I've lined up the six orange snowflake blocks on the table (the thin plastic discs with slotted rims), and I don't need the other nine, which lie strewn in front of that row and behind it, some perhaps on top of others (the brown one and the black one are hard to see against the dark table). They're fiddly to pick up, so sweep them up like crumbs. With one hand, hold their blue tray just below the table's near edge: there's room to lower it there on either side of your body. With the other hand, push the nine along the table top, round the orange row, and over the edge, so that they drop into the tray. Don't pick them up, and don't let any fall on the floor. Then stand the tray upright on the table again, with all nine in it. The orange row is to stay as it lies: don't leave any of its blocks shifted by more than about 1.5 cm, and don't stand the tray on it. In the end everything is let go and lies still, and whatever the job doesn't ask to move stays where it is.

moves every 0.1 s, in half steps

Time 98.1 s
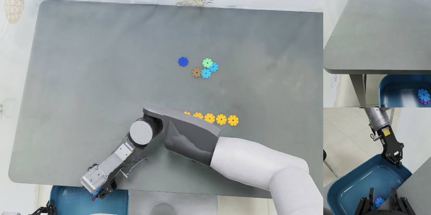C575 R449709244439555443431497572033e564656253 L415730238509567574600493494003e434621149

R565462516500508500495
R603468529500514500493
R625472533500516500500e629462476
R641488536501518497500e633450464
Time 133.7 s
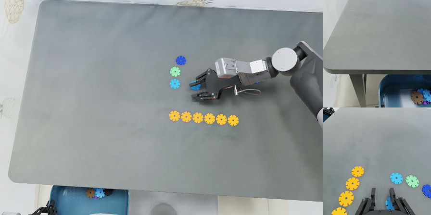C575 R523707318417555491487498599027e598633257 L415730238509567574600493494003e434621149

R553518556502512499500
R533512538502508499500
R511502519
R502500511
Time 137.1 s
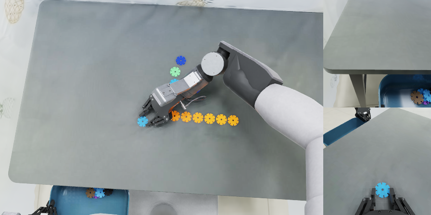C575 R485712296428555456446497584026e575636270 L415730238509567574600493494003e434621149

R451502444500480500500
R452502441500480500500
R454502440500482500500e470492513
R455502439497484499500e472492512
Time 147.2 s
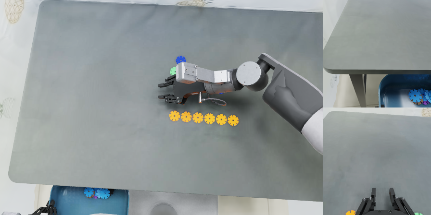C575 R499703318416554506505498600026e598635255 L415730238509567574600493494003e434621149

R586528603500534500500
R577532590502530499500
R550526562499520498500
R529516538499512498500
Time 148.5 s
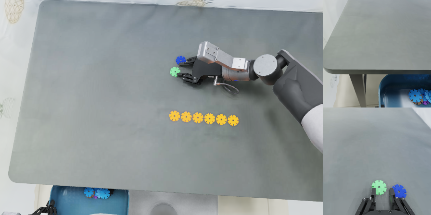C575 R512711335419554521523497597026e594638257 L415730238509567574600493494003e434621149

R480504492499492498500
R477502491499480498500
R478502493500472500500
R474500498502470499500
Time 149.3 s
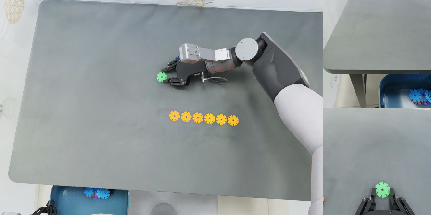C575 R500712330416554496493497600026e579638267 L415730238509567574600493494003e434621149

R447500466500482500500
R449502462500482500500
R454500461500484500500
R457500459500484500500
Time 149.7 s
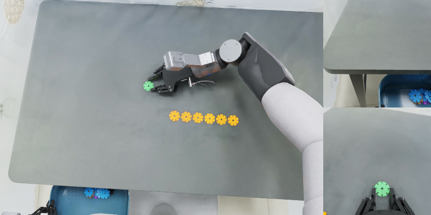C575 R489712322417554485480497598026e574639268 L415730238509567574600493494003e434621149

R456502457500482500500
R455502456500480500500
R456500457499482498500
R459500458501482497500
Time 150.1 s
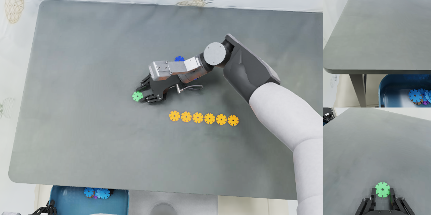C575 R482712315419554476470497595026e570639269 L415730238509567574600493494003e434621149

R458502454502480499500
R456500450500482500500
R458502449500484500500
R458502446500486500500
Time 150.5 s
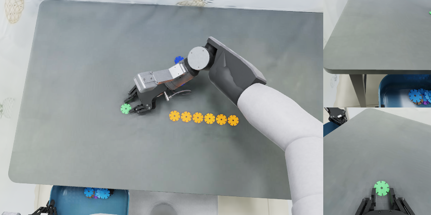C575 R472712305423555466458497591026e566640270 L415730238509567574600493494003e434621149

R457502445500486500500
R457502442500486500500
R457502442500486500500
R458502439499484498500e480496506
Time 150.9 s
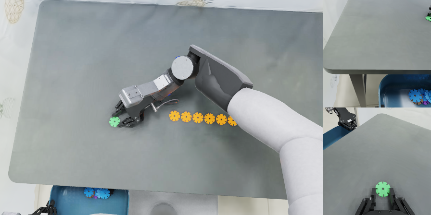C575 R464712294427554459450497586026e563641270 L415730238509567574600493494003e434621149

R458502439499484498500e476496507
R461502440502482499500
R459502441500482500500
R458500439500488500500
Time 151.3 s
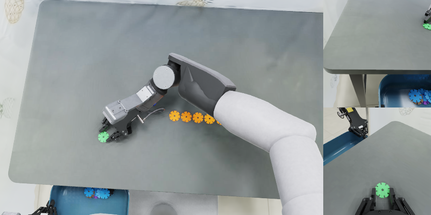C575 R455712283431554452441497580026e558641270 L415730238509567574600493494003e434621149

R461502437500492500500
R465502435
R462502434
R462502431
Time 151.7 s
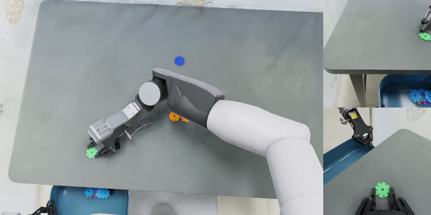C575 R448712271432555450439497579026e557643269 L415730238509567574600493494003e434621149

R464500430
R465502432
R465502432
R467502431499502498500
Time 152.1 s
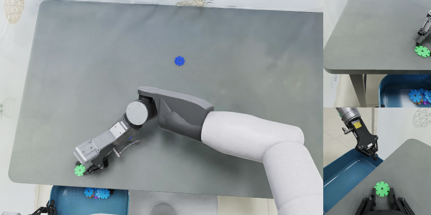C575 R440712259432555451440497580026e555645267 L415730238509567574600493494003e434621149

R466502429499506498500
R469500434e496526476
R474502441e491526477
R478496457498500501509
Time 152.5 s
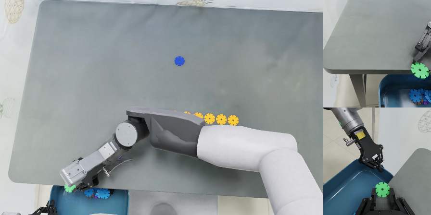C575 R434712248431555452442497581027e554649264 L415730238509567574600493494003e434621149

R484492467498500501509
R493480483500500500506
R499468491
R500476500
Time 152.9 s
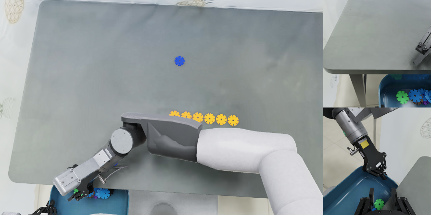C575 R432708244431554452441498581034e554650263 L415730238509567574600493494003e434621149

R501492504
hold
hold
R512494514500502500500
R523488526500504500500
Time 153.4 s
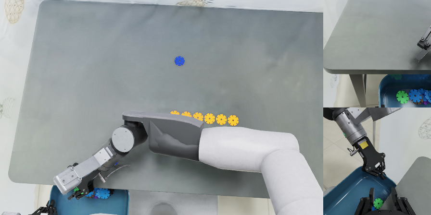C575 R433706246431554453442497582034e557649264 L415730238509567574600493494003e434621149

R547482557500512500493
R566476578500518500493
R585484602502524499494
R592490609502526499500
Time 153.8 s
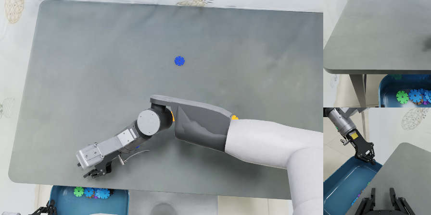C575 R447702262425554462453498588027e570646264 L415730238509567574600493494003e434621149

R597498615502526499500
R597500615502526499500e571488476
R598500614500526500500e562490474
R597502613500526500500
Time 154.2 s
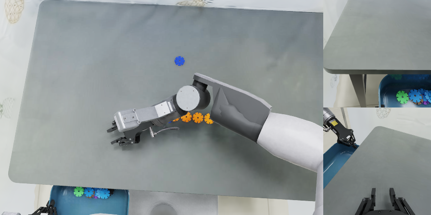C575 R466701285419554476470497595027e584642260 L415730238509567574600493494003e434621149

R600506613499526498500
R598504614499526498500
R601504618501528497500
R600502616502528499500
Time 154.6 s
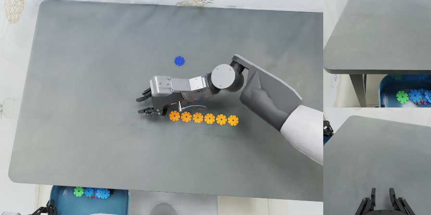C575 R485702307416554491487498599027e591639258 L415730238509567574600493494003e434621149

R600504616502526499500e512498492
R600506616502526499500e501502497
R593514611500526500500
R592524604497526499500
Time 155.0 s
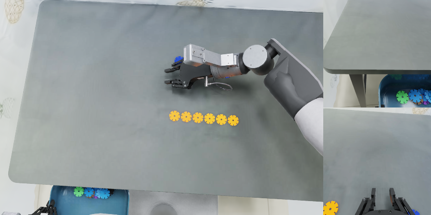C575 R504704329416554506505497600027e592639258 L415730238509567574600493494003e434621149

R578526595499522498500
R568526584500518500500
R544520557500512500500
R528514537500510500500
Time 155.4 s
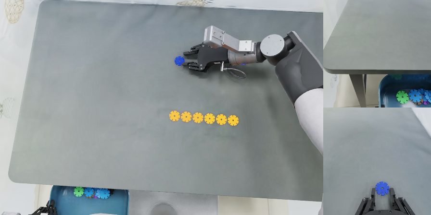C575 R516708344418555515516498599027e586639262 L415730238509567574600493494003e434621149

R509504516
R502502506
hold
hold
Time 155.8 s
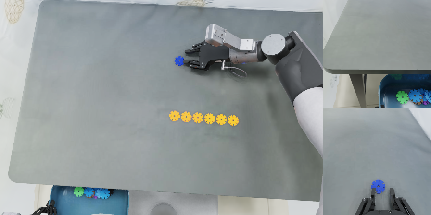C575 R517709345418555516518498598027e585639263 L415730238509567574600493494003e434621149

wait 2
R496510498
R492520496
R491520494
R494518495
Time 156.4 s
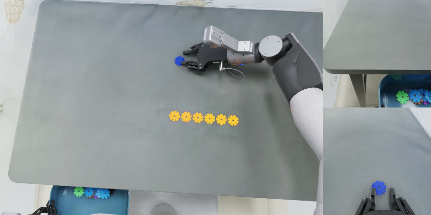C575 R516711345417554516518497598027e583640263 L415730238509567574600493494003e434621149

R490510492
R482506488499498498500
R469504483499492498500
R465504481500490500500
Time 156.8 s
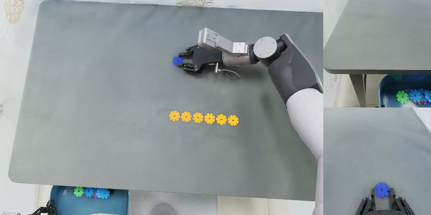C575 R513711343417554515516497599026e583640263 L415730238509567574600493494003e434621149

R451502475500486500500
R447502473499484498500
R445502470499482498500
R447502469500482500500
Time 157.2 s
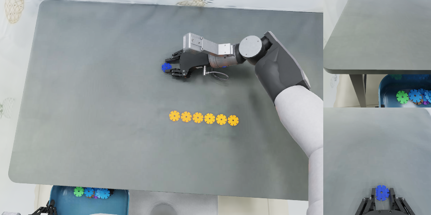C575 R501711338416554505504498600026e578640266 L415730238509567574600493494003e434621149

R450502469502484499500
R448504468500484500500
R447504466500486500500
R449504465499486498500
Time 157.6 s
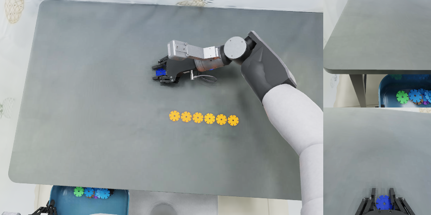C575 R491712332416554497494497600026e573641267 L415730238509567574600493494003e434621149

R452502462499486498500
R450502459500484500500
R451500461500482500500
R452502458500480500500
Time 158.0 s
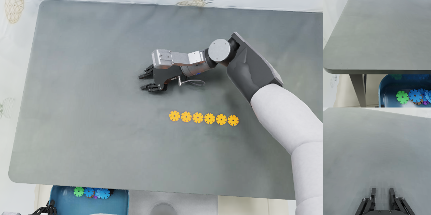C575 R483712325417554488484498599026e570641268 L415730238509567574600493494003e434621149

R454502461500482500500
R457502459500484500500
R458502456502488499500
R458502454500488500500
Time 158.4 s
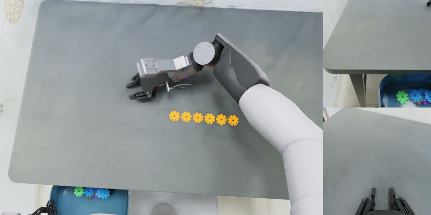C575 R474711318419555480474497597026e565642269 L415730238509567574600493494003e434621149

R459502451500488500500
R460504450499488498500
R459502448500488500500
R460502450500488500500
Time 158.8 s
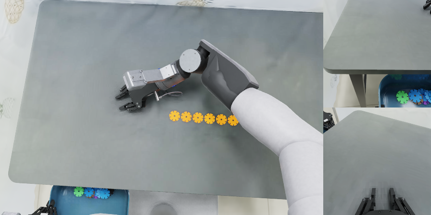C575 R466711308421555473466497594026e563643268 L415730238509567574600493494003e434621149

R462504448500488500500
R461502447500486500500
R464504445497486499500
R464502445497486499500
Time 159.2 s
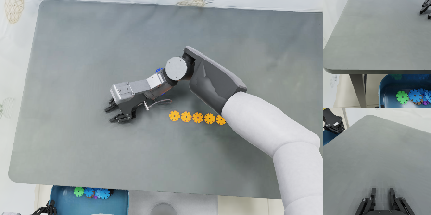C575 R458711298423555466458497591026e561644268 L415730238509567574600493494003e434621149

R467504445500486500500
R466502443500488500500
R467502442500490500500
R469502441500488500500
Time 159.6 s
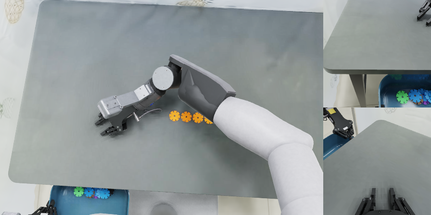C575 R453712289426555461452497587026e558645267 L415730238509567574600493494003e434621149

R472502442500488500500e490500500
R470502443500490500500
R473502443500492500500
R474502441500492500500
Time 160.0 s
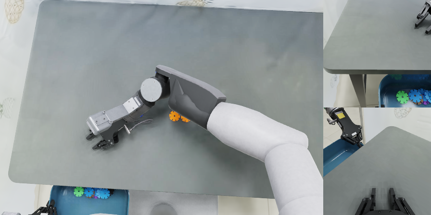C575 R447712278429555456446497584026e557646267 L415730238509567574600493494003e434621149

R474502438500494500500
R474500438500494500500
R477502438497494499500
R475502439
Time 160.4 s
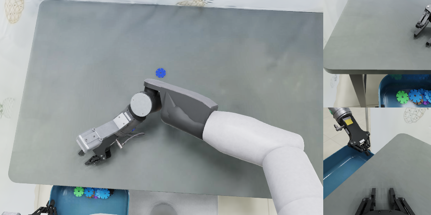C575 R442712267430555454443497582026e556648265 L415730238509567574600493494003e434621149

R475502439
R476502437
R476500437500502500500
R476500437500504500500
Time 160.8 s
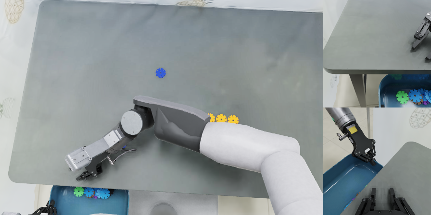C575 R437712257430555454444497583026e556650263 L415730238509567574600493494003e434621149

R477502438498514501500
R477504443498524501500e526538453
R485500450498514501509
R487492460497504499509
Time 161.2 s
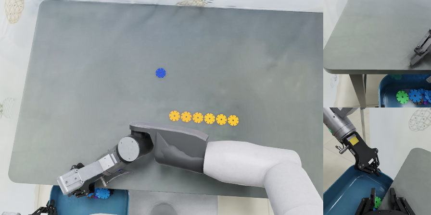C575 R432712246425555462454497589031e558656256 L415730238509567574600493494003e434621149

R493478486500502500506
R496464491
R501476497
R501492502
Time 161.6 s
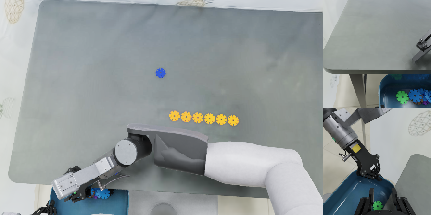C575 R431707245425554463454497589034e559655256 L415730238509567574600493494003e434621149

hold
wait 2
R512494514
R520488525500504500500
R543482558500508500492
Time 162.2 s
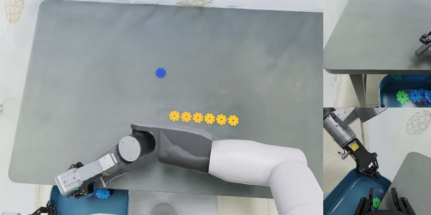C575 R433706247424554463455497589034e561655257 L415730238509567574600493494003e434621149

R562478579500512500492
R580484605502516499494
R586490611502516499500
R592498619502516499500
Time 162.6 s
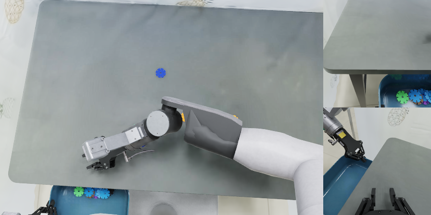C575 R449702268421554471464497593027e575650258 L415730238509567574600493494003e434621149

R592500619502516499500
R594504622501518497500e546484490
R593504621501518497500e538488491
R592504619500520500500
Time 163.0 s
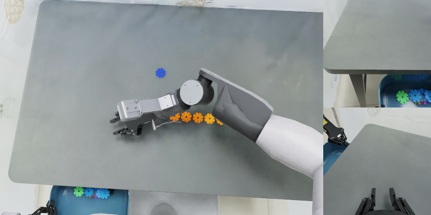C575 R465701288419554479473497596027e583646257 L415730238509567574600493494003e434621149

R592504616500518500500
R595506619502518499500
R593506621501518497500
R591516614499518498500
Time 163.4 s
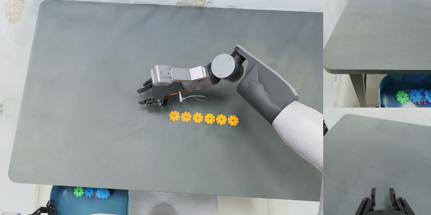C575 R485703314417554490486497599027e586642259 L415730238509567574600493494003e434621149

R588520614500518500500
R574528597500516500500
R563528588502514499500
R540522558499508498500
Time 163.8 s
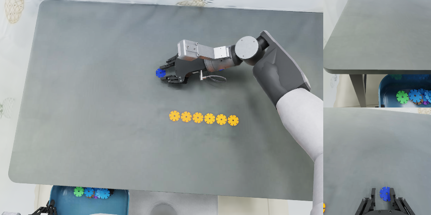C575 R500708332416554498496497600027e581641264 L415730238509567574600493494003e434621149

R525512536
R509504516
R503502508
hold
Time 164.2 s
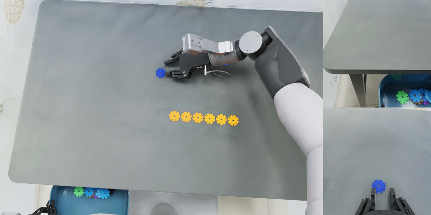C575 R502709336416555499497498600027e577640266 L415730238509567574600493494003e434621149

hold
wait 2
R495510496500502500500
R492520496
R493520493
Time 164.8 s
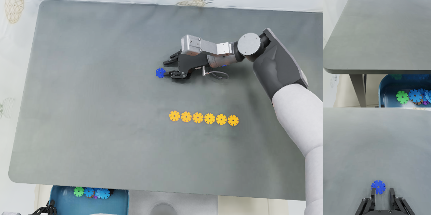C575 R501710336416554500498497600027e577641266 L415730238509567574600493494003e434621149

R495516493
R490510490
R483508485500498500500
R472504478500492500500
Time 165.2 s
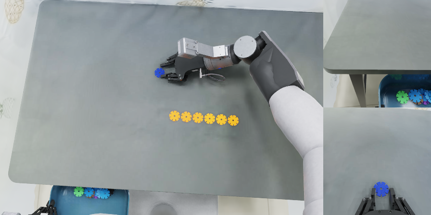C575 R499712334416554499497497600027e576642266 L415730238509567574600493494003e434621149

R467504474500488500500
R456500467500486500500
R453502464499486498500
R451502461500486500500
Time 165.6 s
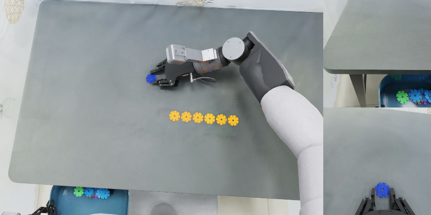C575 R490712328416554492489497599027e573642266 L415730238509567574600493494003e434621149

R450502459500484500500
R453502457500482500500
R455502456500480500500
R458502456500482500500e479492512
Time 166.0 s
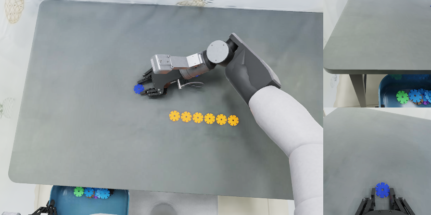C575 R481712320418554482477497597027e569643267 L415730238509567574600493494003e434621149

R459502458499482498500e479492512
R462504456501482497500
R459502455502486499500
R461502451500488500500
